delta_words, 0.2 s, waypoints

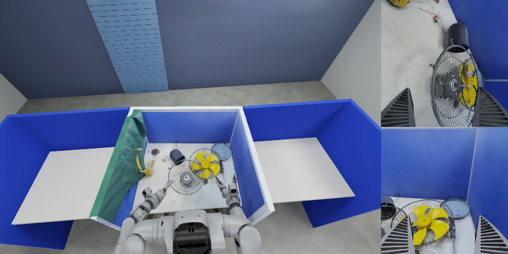R 216 1148 477, -6 39 92, 100 0 7, 119. L -195 1244 438, 37 64 67, 50 -75 44, 119. Camera 1421, -2 77 63, 100 3 0

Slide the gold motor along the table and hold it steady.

L right 6 down 10 near 13 tipnear 5 cw 2 tipright 2
